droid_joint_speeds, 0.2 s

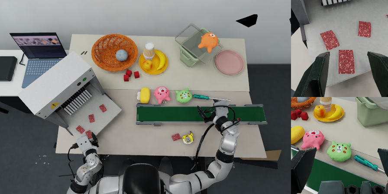R joints -29 -67 -27 4 39 57 46, 351 -292 226, 84 34 -43, 38 -93 -1, 82. L joints 23 55 38 -57 -103 39 69, 215 282 129, 78 39 -49, 45 -89 1, 48. Camera 79 -5 1034, 36 0 -93, 0 -100 0

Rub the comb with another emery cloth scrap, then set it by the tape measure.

[0.00, 0.00, 0.00, 0.00, 0.00, 0.00, 0.00, 0.00, 0.02, 0.01, 0.01, 0.01, 0.01, -0.01, -0.02, 0.41]
